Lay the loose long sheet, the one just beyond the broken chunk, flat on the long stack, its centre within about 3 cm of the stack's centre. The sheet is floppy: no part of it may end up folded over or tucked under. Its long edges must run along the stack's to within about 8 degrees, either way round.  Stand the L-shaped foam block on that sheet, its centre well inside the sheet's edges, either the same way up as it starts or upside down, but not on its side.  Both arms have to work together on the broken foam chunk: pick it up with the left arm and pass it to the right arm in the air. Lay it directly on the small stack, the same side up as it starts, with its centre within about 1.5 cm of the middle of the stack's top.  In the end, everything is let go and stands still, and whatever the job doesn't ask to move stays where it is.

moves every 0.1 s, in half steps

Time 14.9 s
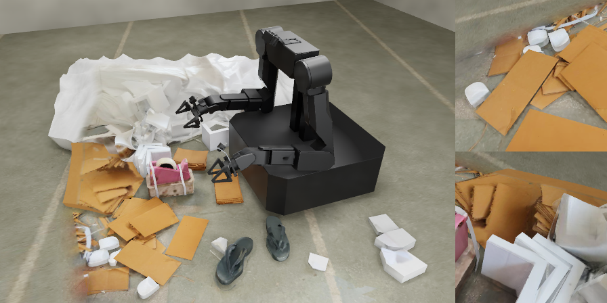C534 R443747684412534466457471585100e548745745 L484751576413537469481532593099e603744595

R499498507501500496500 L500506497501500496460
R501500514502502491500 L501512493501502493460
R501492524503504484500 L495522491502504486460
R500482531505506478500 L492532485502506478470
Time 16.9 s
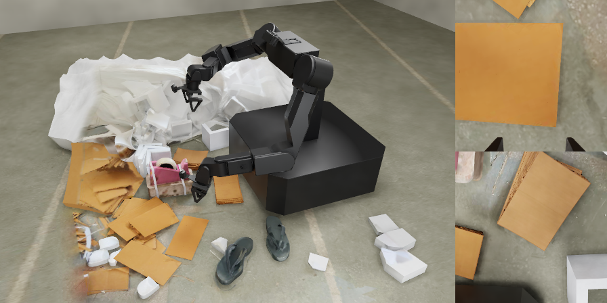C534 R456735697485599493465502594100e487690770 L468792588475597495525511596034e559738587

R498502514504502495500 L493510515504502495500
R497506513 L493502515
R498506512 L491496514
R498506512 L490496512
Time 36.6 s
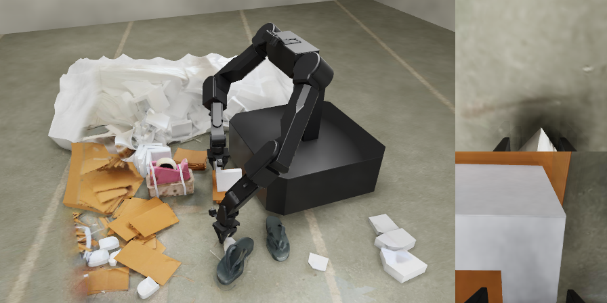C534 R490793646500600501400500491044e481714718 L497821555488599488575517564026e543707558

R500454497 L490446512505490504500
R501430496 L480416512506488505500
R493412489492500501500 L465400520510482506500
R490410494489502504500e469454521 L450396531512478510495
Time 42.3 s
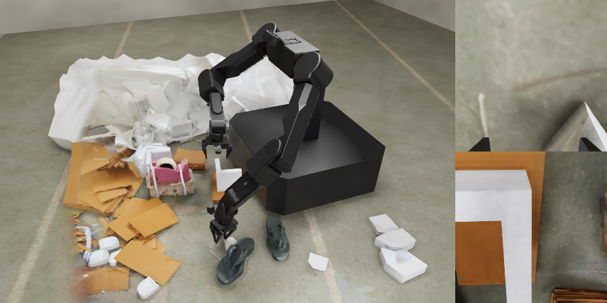C534 R488776644496600496400495493093e475706720 L494815550482598488576521562047e545703554

L500500500500500500495
L500500500500500500495
L497500503500500500495
L501504506500500500495
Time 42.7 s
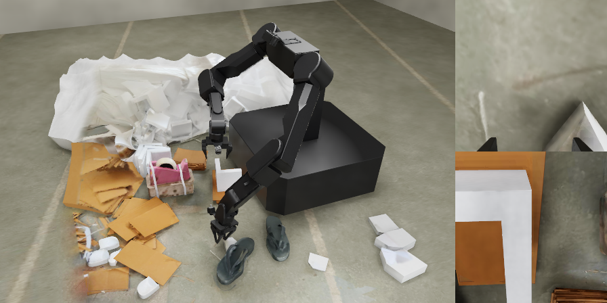C534 R488776644496600496400495493093e475706720 L494815549482598488576522562040e545703554

L501504506500500500495
L501504506500500500495
L502504507501500498495
L502504507503500500495
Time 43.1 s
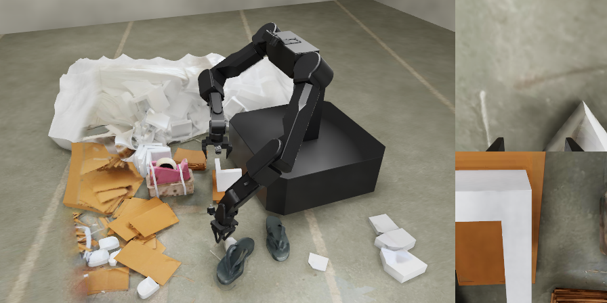C534 R488776644496600496400495493093e475706720 L494815549482598488576522562032e545703554

L501502506502500501495
L502504507500500500495
L502504507501500498495
L502502507503502500495
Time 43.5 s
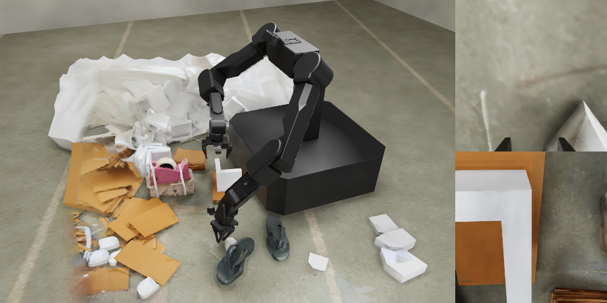C534 R488776644496600496400495493093e475706720 L494815549482598488576522562024e545703554

L500502503500500500495
L502502501500500500495
L502502504500500500495
L503502500500500500495
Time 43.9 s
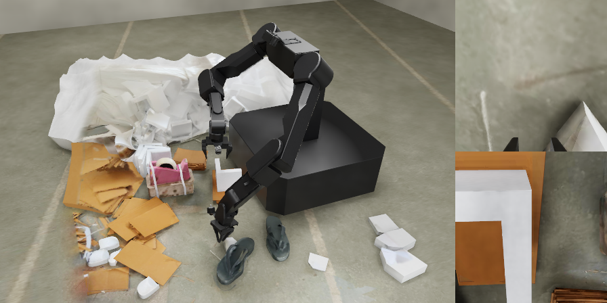C534 R488776644496600496400495493093e475706720 L494815549482598488575522562016e545703554

L502502504501500498495
L503502503500500500495
L501502498500500500495
L503502503501500498495
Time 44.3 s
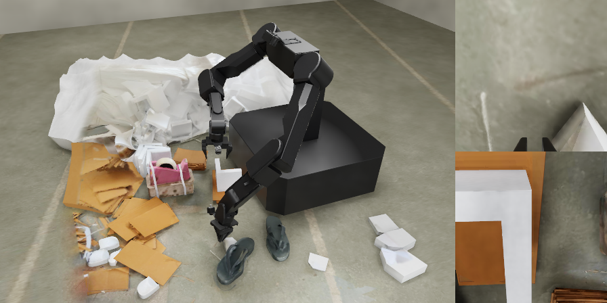C534 R488776644496600496400495493093e475706720 L493815550482598488576522562006e545703554

L503502500500500500495
hold
hold
hold
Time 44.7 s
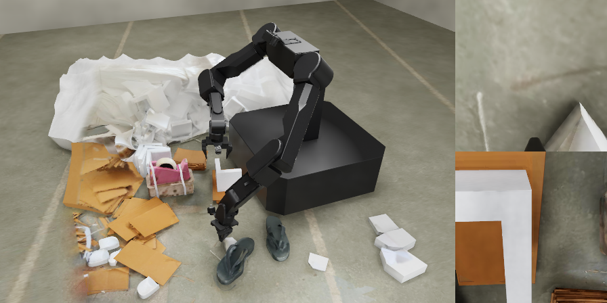C534 R488776644496600496400495493093e475706720 L494815550482598488576522562000e545703554

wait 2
L497494503
L495488506
L493476515
L490464515500498500500
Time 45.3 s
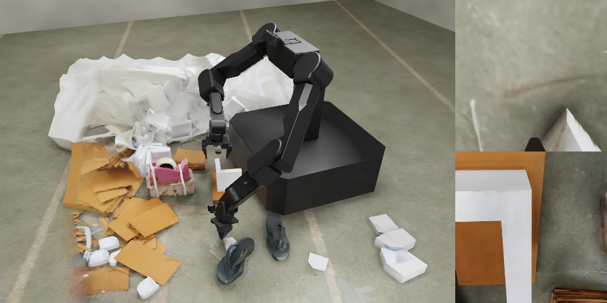C534 R488776644496600496400495493093e475706720 L495814553484598488577521561000e545703554

L495468509501496498540
L493476505503498500540
L493480502502496501540
L494480498499496502535
